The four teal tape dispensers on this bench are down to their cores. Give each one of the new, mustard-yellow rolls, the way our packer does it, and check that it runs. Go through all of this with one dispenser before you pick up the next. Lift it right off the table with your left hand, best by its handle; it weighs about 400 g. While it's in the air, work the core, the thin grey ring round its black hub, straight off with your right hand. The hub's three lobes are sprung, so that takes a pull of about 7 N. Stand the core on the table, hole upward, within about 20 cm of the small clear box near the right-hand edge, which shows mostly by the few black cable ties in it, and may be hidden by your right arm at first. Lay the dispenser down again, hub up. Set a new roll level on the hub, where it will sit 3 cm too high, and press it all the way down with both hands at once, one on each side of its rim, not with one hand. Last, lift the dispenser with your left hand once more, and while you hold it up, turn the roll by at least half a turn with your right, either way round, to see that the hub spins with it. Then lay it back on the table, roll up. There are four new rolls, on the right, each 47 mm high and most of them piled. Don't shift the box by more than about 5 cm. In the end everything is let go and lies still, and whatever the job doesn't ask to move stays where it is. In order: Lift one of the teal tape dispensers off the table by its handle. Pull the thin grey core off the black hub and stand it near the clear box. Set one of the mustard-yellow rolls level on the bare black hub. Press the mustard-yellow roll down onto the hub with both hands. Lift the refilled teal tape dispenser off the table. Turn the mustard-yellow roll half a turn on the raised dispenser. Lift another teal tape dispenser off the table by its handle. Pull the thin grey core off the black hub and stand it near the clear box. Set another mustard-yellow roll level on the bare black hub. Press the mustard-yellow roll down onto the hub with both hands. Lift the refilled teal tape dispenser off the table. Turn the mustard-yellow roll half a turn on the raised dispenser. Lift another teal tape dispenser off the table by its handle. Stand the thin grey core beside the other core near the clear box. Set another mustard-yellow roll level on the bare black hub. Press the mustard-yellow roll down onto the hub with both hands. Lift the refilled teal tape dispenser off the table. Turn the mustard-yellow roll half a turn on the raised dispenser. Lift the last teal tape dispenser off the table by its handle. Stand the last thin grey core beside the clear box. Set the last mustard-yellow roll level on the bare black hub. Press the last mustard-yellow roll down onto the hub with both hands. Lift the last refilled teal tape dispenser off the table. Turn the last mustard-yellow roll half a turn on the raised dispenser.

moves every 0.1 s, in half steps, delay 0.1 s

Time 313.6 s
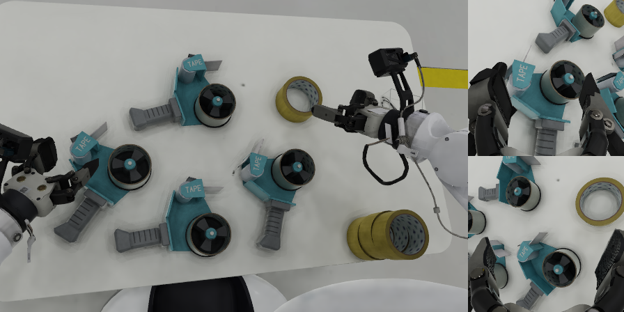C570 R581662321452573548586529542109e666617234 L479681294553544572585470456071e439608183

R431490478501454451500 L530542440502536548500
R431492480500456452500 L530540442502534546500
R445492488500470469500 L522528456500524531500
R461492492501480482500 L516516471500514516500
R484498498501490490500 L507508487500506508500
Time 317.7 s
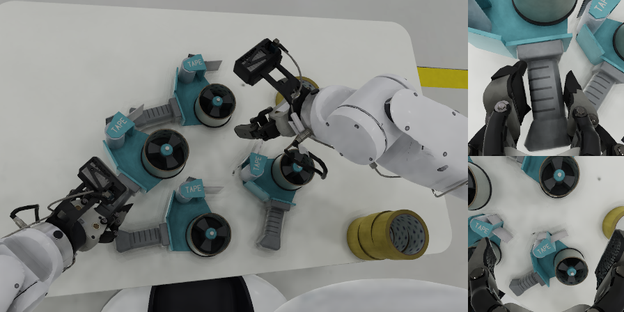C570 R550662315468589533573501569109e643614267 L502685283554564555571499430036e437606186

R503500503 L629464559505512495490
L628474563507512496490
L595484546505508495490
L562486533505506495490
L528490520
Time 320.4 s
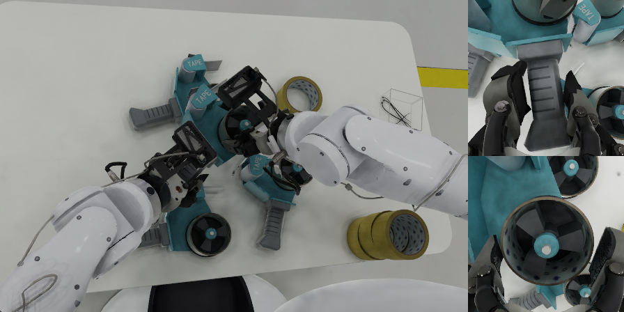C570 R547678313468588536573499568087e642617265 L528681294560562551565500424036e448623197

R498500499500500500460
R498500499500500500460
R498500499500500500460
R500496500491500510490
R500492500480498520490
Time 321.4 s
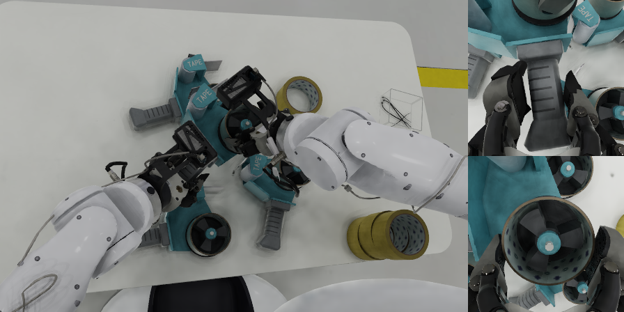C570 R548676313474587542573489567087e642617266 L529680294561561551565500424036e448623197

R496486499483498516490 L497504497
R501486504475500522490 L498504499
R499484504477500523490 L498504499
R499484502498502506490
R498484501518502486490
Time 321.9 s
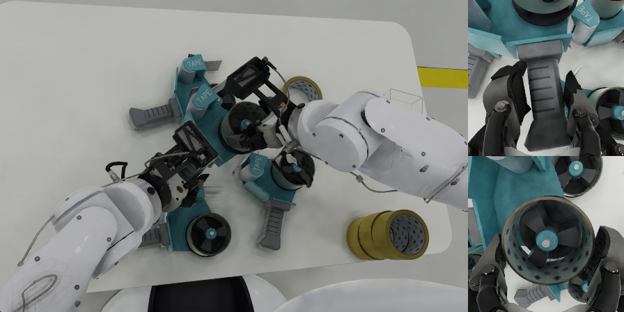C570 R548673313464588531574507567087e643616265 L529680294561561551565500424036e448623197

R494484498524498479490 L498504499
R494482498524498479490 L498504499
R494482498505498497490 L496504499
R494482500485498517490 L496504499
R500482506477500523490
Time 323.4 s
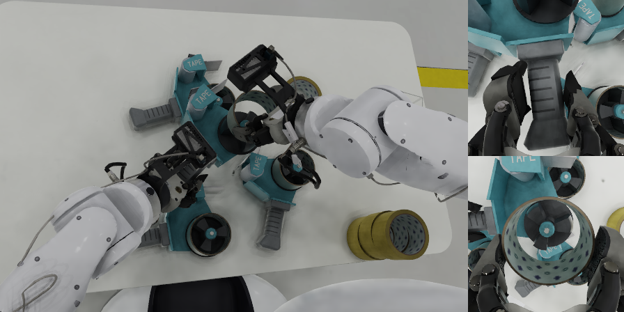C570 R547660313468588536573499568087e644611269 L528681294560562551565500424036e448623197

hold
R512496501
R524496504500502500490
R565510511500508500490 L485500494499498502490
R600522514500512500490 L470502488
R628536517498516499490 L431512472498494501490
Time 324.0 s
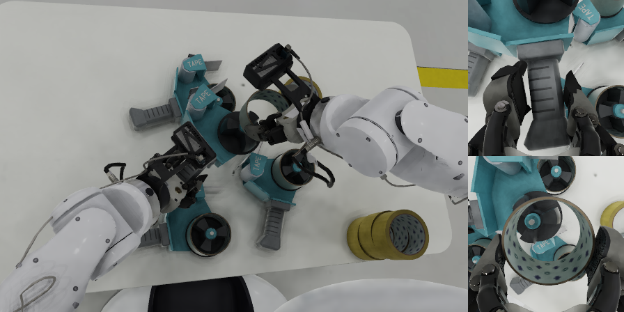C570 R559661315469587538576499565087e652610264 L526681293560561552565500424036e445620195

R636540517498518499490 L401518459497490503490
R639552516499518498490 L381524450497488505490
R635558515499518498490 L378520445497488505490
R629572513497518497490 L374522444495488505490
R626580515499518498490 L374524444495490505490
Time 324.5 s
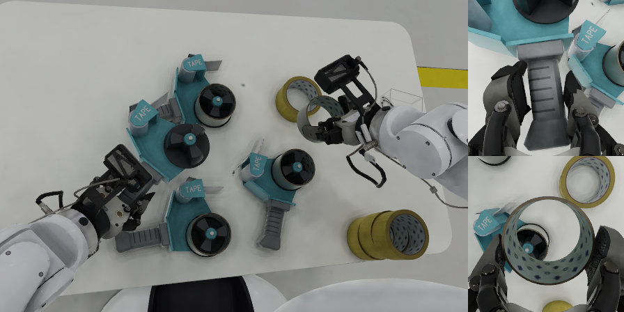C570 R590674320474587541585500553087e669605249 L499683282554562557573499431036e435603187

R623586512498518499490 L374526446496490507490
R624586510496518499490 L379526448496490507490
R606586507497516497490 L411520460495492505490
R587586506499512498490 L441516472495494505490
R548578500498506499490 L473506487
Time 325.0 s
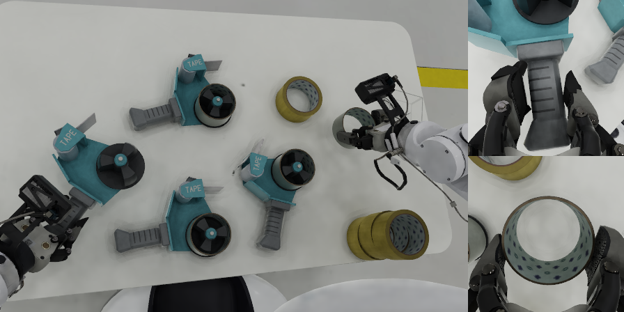C570 R617694323480587544591500541087e673604241 L476687272548565559578500437036e429588184

R522572495 L485506494
R499548496 L492502498
R499532496 L492502500
R498516499500500500517 L494502500
R499508498498500499517 L494502500
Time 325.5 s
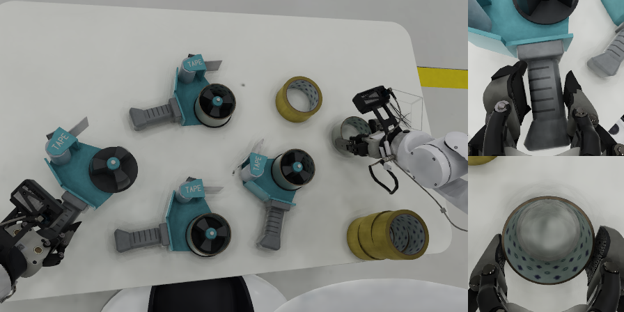C570 R620705323481588544592500540088e671608241 L475687272548565559578500437036e428587183

R499504498500500500515 L494502500
L496502499
hold
hold
hold
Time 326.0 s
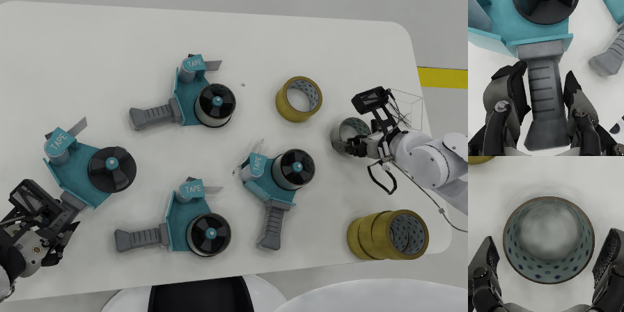C570 R620706323481588544592500540103e672607240 L474688272547565559578500437036e429589183

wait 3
R500488500 L500516500
R500476500 L500530500
R500446492500492500517 L502556501
R502422484500486500517 L503572503
R510406461502468501510 L503568503
R514402438502452501500 L505554503
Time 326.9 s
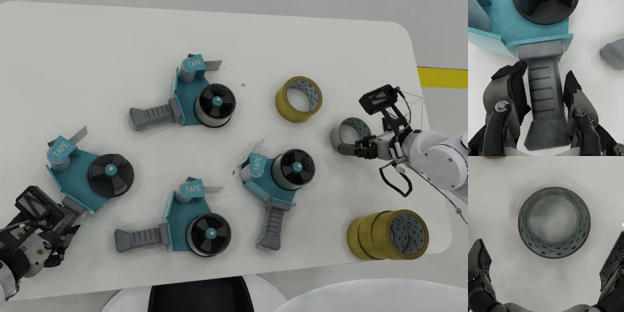C570 R619692317474588540585502552119e677598236 L473702271547566559578501437036e432598184

R527402422501446496500 L505534503
R528400418501442496500 L503522503
R527408414503440497500 L504510501501500498529
R527416414503442497500 L503506497500500500529
R528444400501444496500 L503504497498500499525
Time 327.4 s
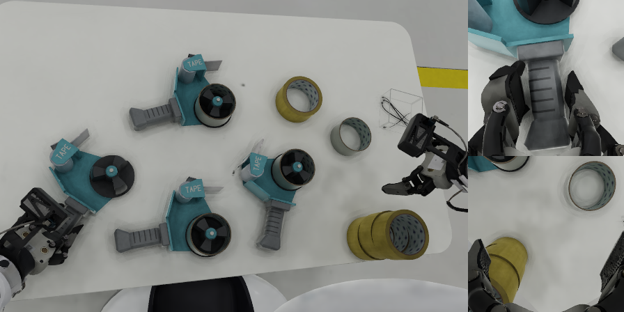C570 R623669294457588520545501589119e685575223 L473706272547565560578501437058e435604184

R528464392502442499500 L503504495498500499506
R529486382499444498500 L503504495
R529496382499448498500 L503506495
R519498414498464499500e489444487 L503504495
R513498443497478497500e492458500 L501502498
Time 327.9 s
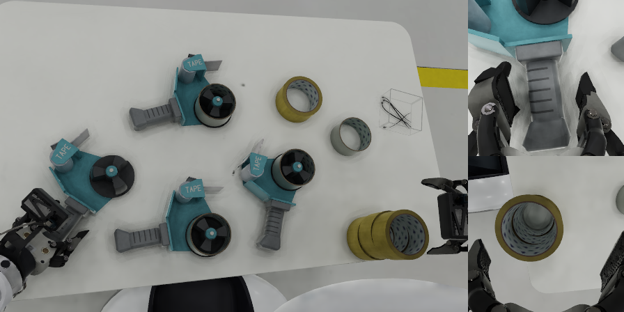C570 R628665268452588500499499600119e684559214 L474706272547565559578500437064e436604184

R507500473499488498500
R501500490
hold
hold
hold
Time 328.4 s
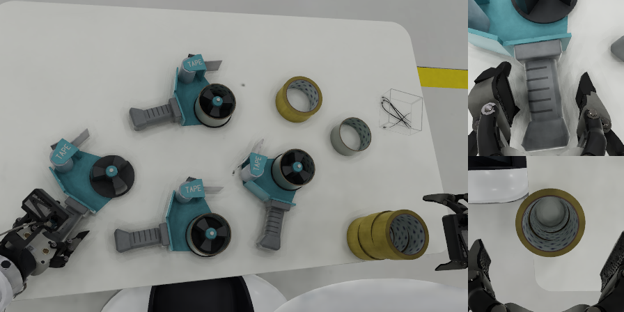C570 R629665265453588497494500600119e684556215 L474707272547565559578500437064e436604184

R496514501
R491530502
R490558499
R490578499
R490566497
R493546496
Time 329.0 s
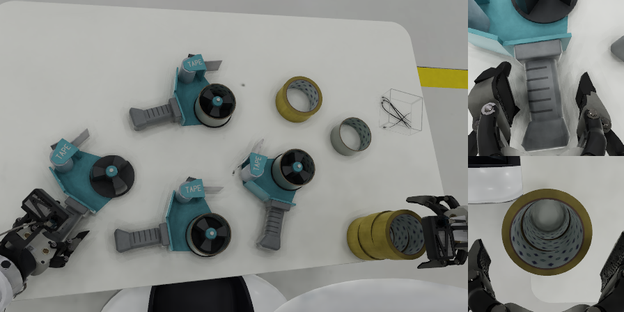C570 R628678265453588498494499600119e685564218 L474707272547565559578500437064e436604184

R498524499500500500460
R499510498498502499460
R500504500500500500460
R501504498500500500460
R501504498500500500460
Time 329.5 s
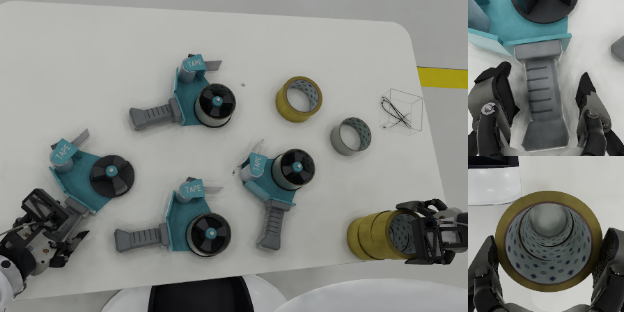C570 R627681265453588498494499600100e685567220 L474707272547565559578500437064e435603184

R501504498500500500460
R501492498 L500488500
R500480500 L500478500
R474466504498502499490 L497452503498498499500
R451456514500504500490 L493432504496496499500
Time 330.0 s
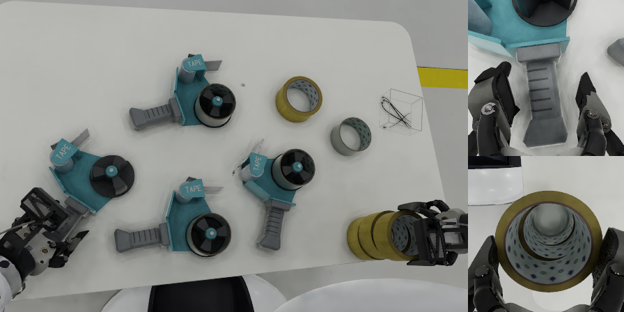C570 R626678265454589497495501600100e685568220 L473702272547566559579499439064e433600184

R410466522501504502490 L479434515487482495460
R384484525502506501490 L465446524476470490460
R361488525503506505490 L456454534469460486460
R357488524500506506490 L448460542466454487469
R357490526501506504490 L447460544467454485481
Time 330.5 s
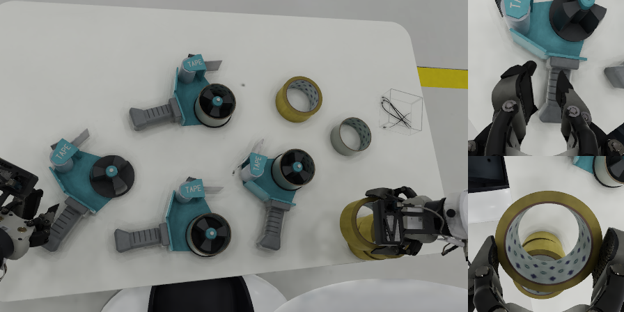C570 R601674271456590501503501600100e682583227 L463689278536576555593479469003e428589186

R352488527503504505490 L447460546467454485500
R351486525502504507490e430642554 L448462546466456487500
R353486523500506506490e412636553 L452460547471460486500
R354492521498508508490 L461470537482470491500
R355494524500506506490 L473480526489482495500
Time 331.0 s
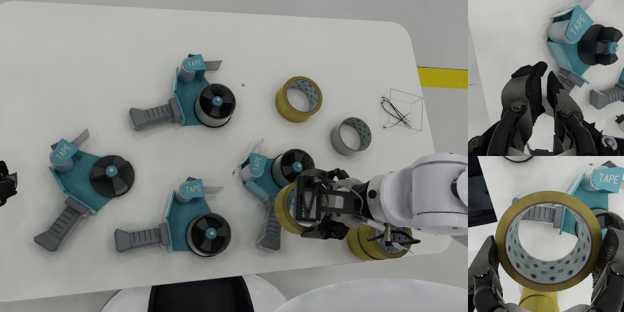C570 R567674278455589505511500599100e666613241 L451681287528586543592464513000e426588191

R359504525501506504490 L489490512494492498500
R358510523501506504490 L494496507
R360516521499506504490
R362516520499506502490
R364518520499506502490
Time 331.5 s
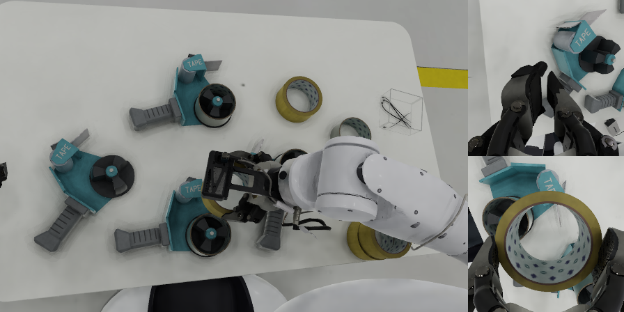C570 R534678285455589510519499598100e636628253 L450680289527587541591464518000e426588193

R364518520499506502490e376504540
R364518522499508502490e375494535
R365516525502506501490
R371514520500506500490
R375514519499506502490
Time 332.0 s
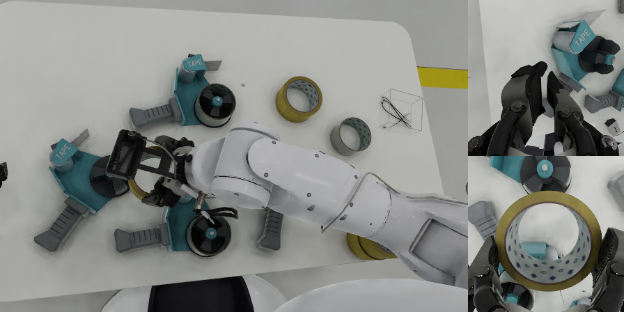C570 R502684291456589512526500596100e607629260 L450680289527587542592464517000e426588193

R410508513
R443504506500502500490
R472502503
R487498501
R498496501
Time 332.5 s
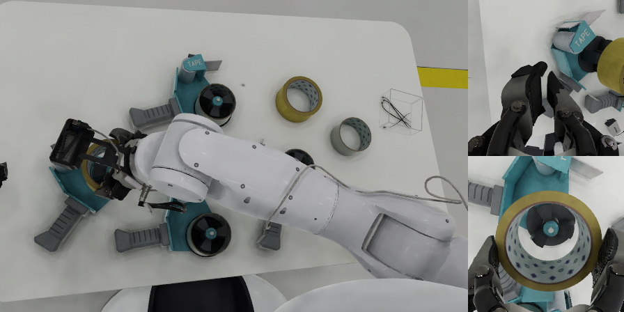C570 R488686293455588513529500596100e591625260 L450680289527587542592464517000e426588193

hold
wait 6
R500504500
R499506502
R501518502502502501490
R501528502
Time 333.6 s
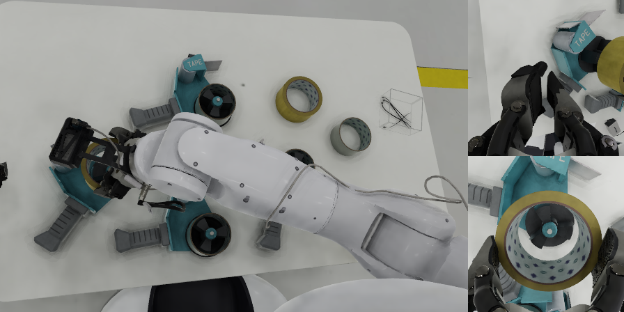C570 R488687294455588515529499596100e591625259 L450680289527587542592464517000e426588193

R502536499
R502536501
R499526498
R501520496
R499510496500498500522
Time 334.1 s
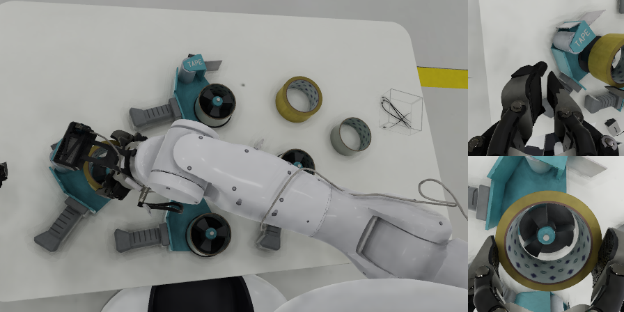C570 R488693294455588515530499595100e590626258 L450680289527587542592464517000e426588193

R501506498500498500522
R498502499500500500518
hold
R501492498e506494510 L516502500
R502480499e509492515 L533502500
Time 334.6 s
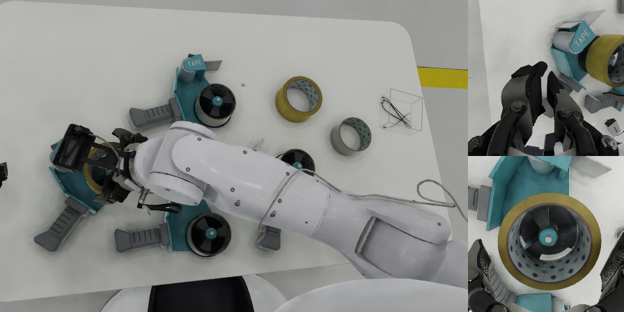C570 R488693294455588514530500596119e591626258 L451681289526587542592464518000e426589193

R505460503499504502460 L573506498
R507446504497508505460 L602508498
R515458506487520511460 L623508497
R522474510481532516460 L622506501
R533494509477540517460 L592504504
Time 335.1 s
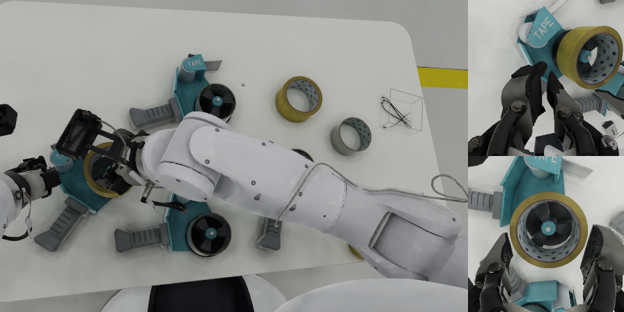C570 R491683295451586515542508590061e596627259 L473683288525588541592465518000e427595195

R535500507475542518460 L561500504
R533504507474542520460 L526500503
R531504506476540519468 L513500499
R524504504482528512485
R516502502487518509500
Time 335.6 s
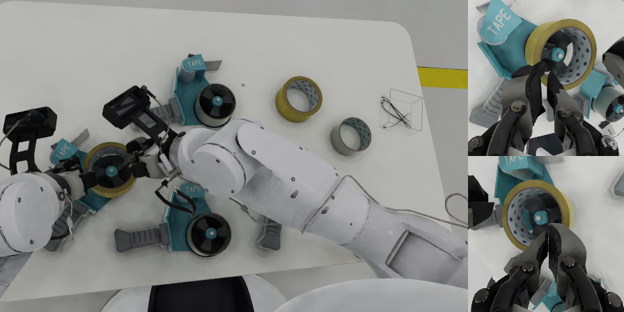C570 R498683297444581516567533567000e604634252 L481683289526587542592464517000e430600197

R508500502495508505500
R504502499
hold
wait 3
R500506500 L500506500
R500508500 L501510498
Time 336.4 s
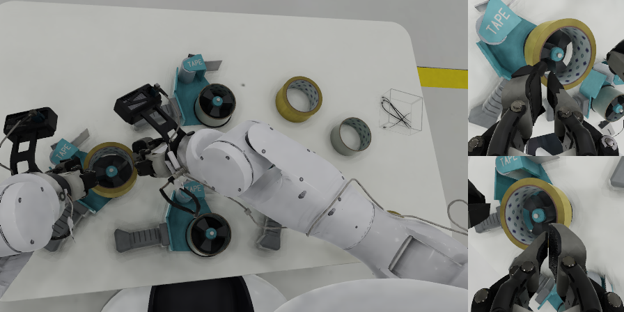C570 R499683297443580517568536564000e605635250 L481683289527587542592464517000e430601196

R500520500 L501522498
R500528500 L502530501
R501534498 L502534501
R499534498 L499534502
R499534498 L498534501
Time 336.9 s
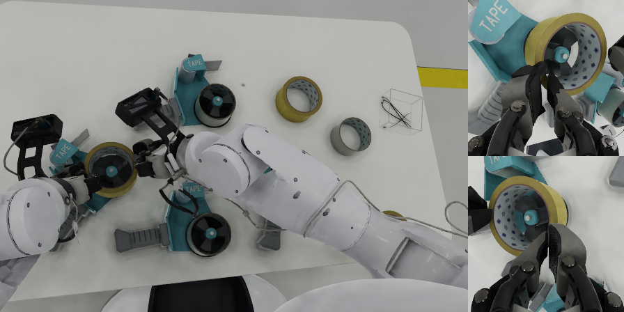C570 R499689298442580517568535564000e605636249 L482690289527587542592464517000e432605197

R502536494 L498534499
R502534494 L498532499
R500532494 L496530499
R499524496 L496522499
R499518496 L496516499
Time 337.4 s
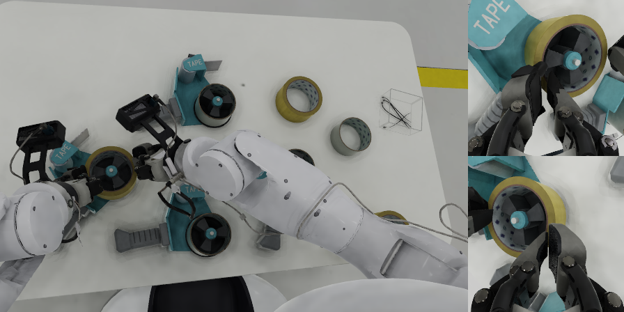C570 R499696298442580517568535564000e604636248 L482697288527587542592463517000e434608197

R499512496 L496510499
R502510494 L497508497
R504496493 L497496497
R506486493 L495484497500502500500
R532464502506502502540 L493470488511516505540
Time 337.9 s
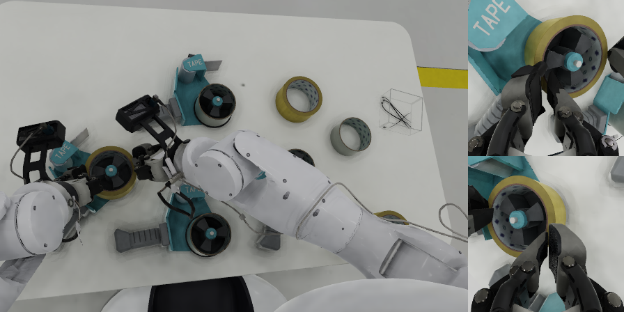C570 R500695298443580517568536564000e607637247 L482696288527587541592463517000e433606196

R559448513514506502540 L488462484523526508540
R595454523524508502540 L484476473532538513540
R617458527530508504540 L480488466539548516540
R632466526529510501540 L478496457539550516527
R632466526529510501540 L476498458539550516512
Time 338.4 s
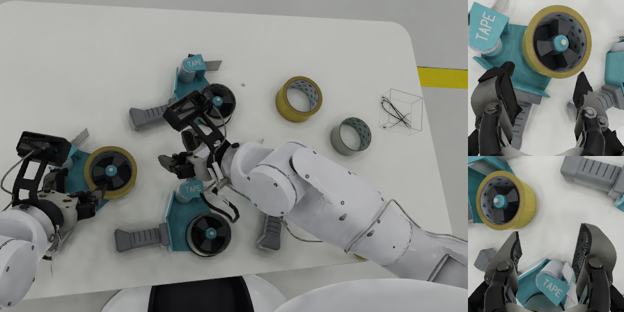C570 R519683303442574534571526566064e625638243 L481689284536575555593473476063e427593194

R633464529531510502540 L473498460537548518500
R634464527531510502534 L475498462535546517500
R632464524531510502519 L483502471524534512500
R632466524529510501507 L487504478514520508500
R632466524529510501500 L492502490508510502500
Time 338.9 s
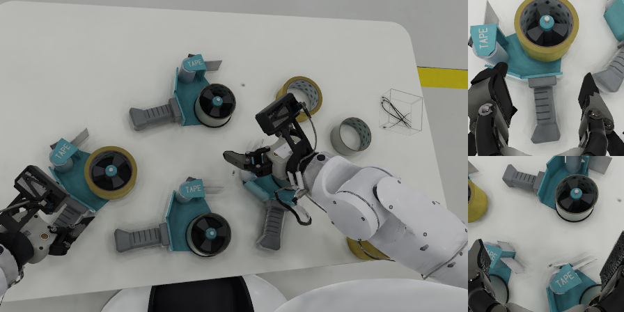C570 R554671311443556561577509564119e655628230 L477687276550562561577499437069e424583196

R632466524529510501500 L493504496
R633468522529510501500 L496502501
R633468522529510499500
R633468522527510499500
R630468524527508501500
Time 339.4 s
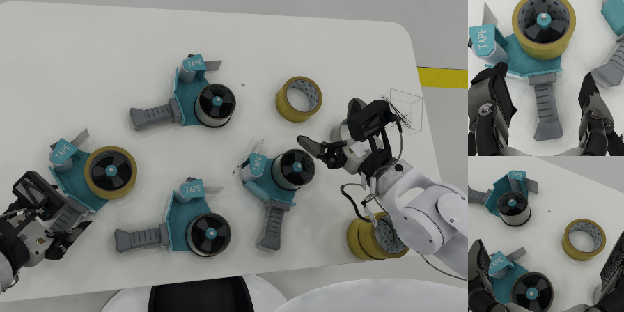C570 R586659318448533578582495557119e674611220 L476687276551562560576499436069e424583196

R632470524529510499500
R634470525529510499500
R626472523525510498500
R622472524525510498500
R587480517519506499500
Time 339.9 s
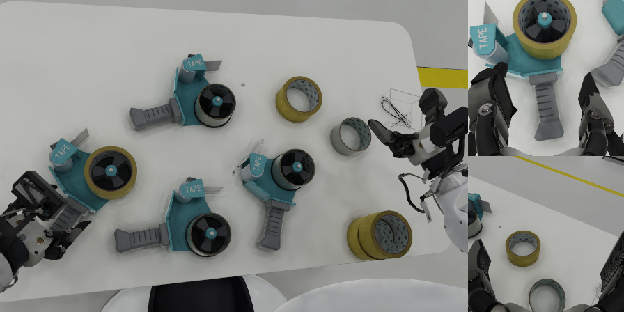C570 R617649325454509588587483547120e682595218 L476687276551562560576499436069e424583196

R559492511511504499500
R528496505
R512500503
hold
hold
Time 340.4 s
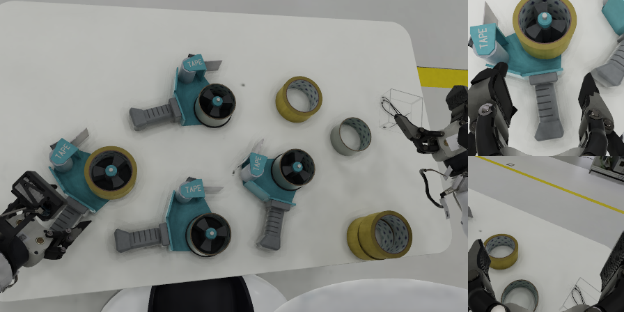C570 R624648326456505589587481545120e683592218 L476687276551562560576499436069e425585195

L495516495
L491530487500498500500
L488558482
L488580482
L490574491
L494558500
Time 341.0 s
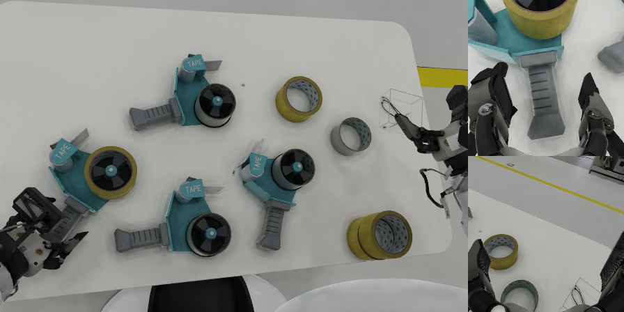C570 R625648326456505589587481544120e683592218 L473702271551562560577499436070e429595191

L499532504
L499516502
L499504504500498500460
L499502502500498500460
L500500500500498500460
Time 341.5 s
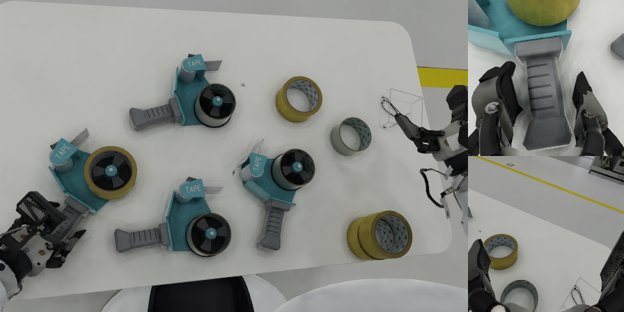C570 R625648326456505589587481544120e683592218 L473707272550561561577499437048e432601190

L499502498499500502462
L499504496499500502465
L499504496499500502465
L499504496499500502465
L497504495
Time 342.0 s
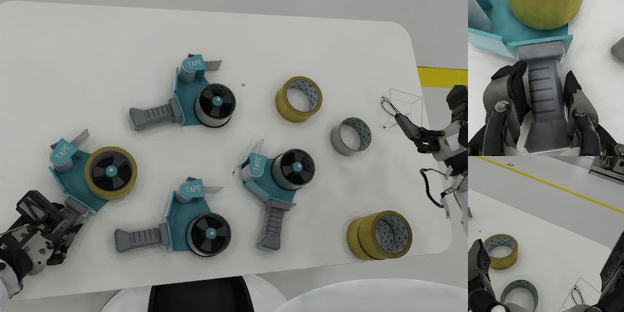C570 R625648326456505589587481544120e682593218 L474706273550561562578500437036e432601190

L497504495
L499504496
L499504496
R478504496 L499496496
R456508495 L499486496
R440508491 L499462498
R440508491 L501440504
R462504494 L525428523509504504490
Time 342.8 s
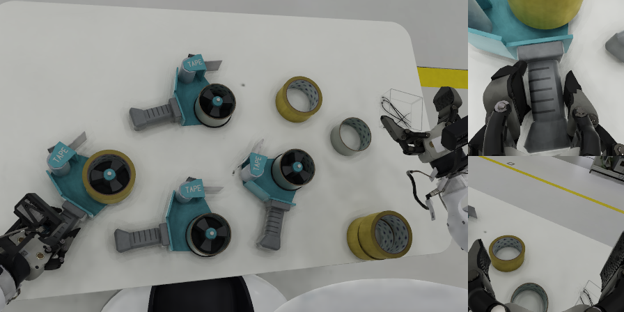C570 R616650325456506590587480544120e681597217 L473701271549563561578500437036e430597190

R484500498 L546430531514508510490
L581432544523512516490
L599438557529516524490
L615434565533516523490
L616432570535516526490
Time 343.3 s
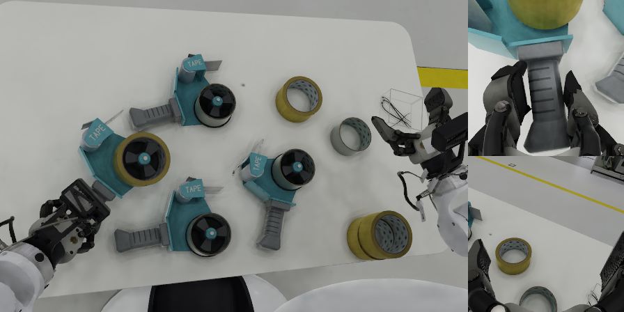C570 R614650325456505590588481544120e680600217 L490688281542561567568528432036e429596192

L618432570535516526490
L616430572535516524490
L616430570535516524490
L616430570535516524490
L617430568533516523490
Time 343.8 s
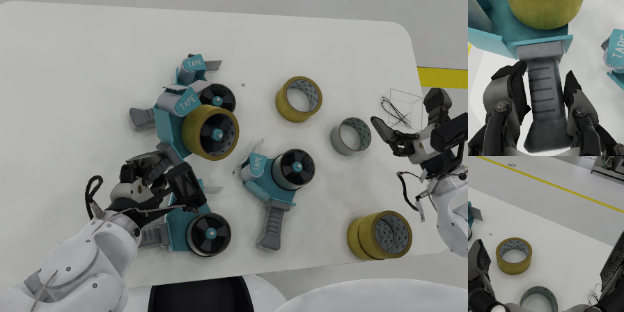C570 R614650325456505590587481544120e680600217 L517675297537552577544563436036e440614197

L615428567533516523490
L613430567535516524490
L611434566535516526490
L611434564533516525490
L611432566533516525490
